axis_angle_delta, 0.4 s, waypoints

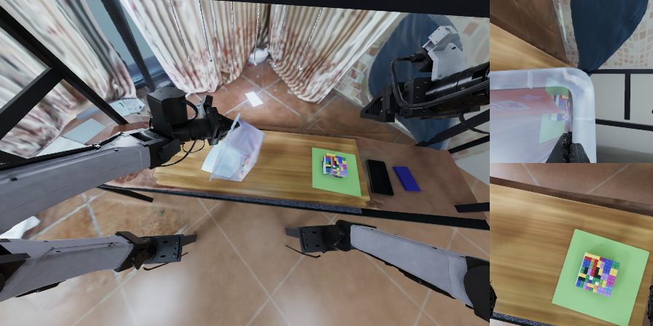R 282 -347 314, 48 2 -88, 4 -100 0, 94. L 348 4 204, 36 -88 -31, -1 -33 94, 2. Camera 59 -1 550, 41 -4 -91, -6 -100 2

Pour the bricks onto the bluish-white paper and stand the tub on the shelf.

right position: 0.0 0.0 0.0
left position: 1.1 1.9 3.0; rotation: -0.89 -0.13 0.43 13.1; gripper: 0.0
